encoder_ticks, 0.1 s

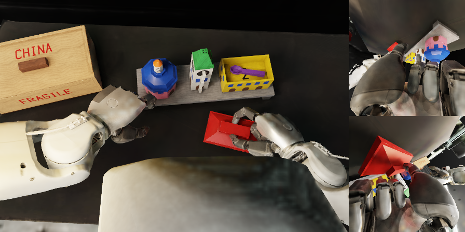R joints 66 -67 -11 116 -89 -28 -20, 364 -105 79, 13 63 -76, -98 21 1, 26, tips -53 -74 199, -51 -108 200, -28 -75 100, -8 -78 93, 10 -86 82. L joints 118 -61 -53 128 -97 -18 -30, 366 114 143, 16 -28 -94, 97 -15 21, 40, tips -50 71 197, -48 121 197, -26 77 97, -6 79 93, 13 86 84. Camera 175 37 783, 30 2 -96, 6 -100 0
2798,1290,1923,3367,1040,1731,1824,26,-53,-74,199,-51,-108,200,-28,-75,100,-8,-78,93,10,-86,82,3391,1351,1446,3501,948,1842,1701,40,-50,71,197,-48,121,197,-26,77,97,-6,79,93,13,86,84

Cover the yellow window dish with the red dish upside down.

2863,1245,1962,3381,1105,1830,1876,0,-53,-74,199,-51,-109,200,-28,-75,100,-8,-78,93,10,-86,82,3391,1351,1446,3501,948,1842,1701,43,-50,72,197,-48,121,197,-26,77,97,-6,79,93,13,86,84
